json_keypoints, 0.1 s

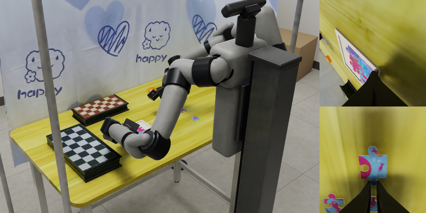R 476 -92 13, -1 0 -100, 100 -1 -1, 7. L 371 183 13, 35 -67 -65, -9 67 -74, 0. Camera -818 1024 969, 67 -55 -49, -64 -77 0
{"right": {"points": [476.9, -93.0, 132.9, 462.3, -92.3, 13.0, 489.7, -92.6, 12.8]}, "left": {"points": [328.6, 263.8, 91.2, 370.4, 190.2, 5.5, 372.1, 176.8, 20.2]}}

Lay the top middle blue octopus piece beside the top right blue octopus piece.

{"right": {"points": [476.7, -93.0, 132.4, 455.8, -92.3, 12.5, 496.5, -92.4, 12.3]}, "left": {"points": [318.5, 264.4, 75.0, 356.4, 193.3, -14.4, 358.8, 179.5, -0.2]}}
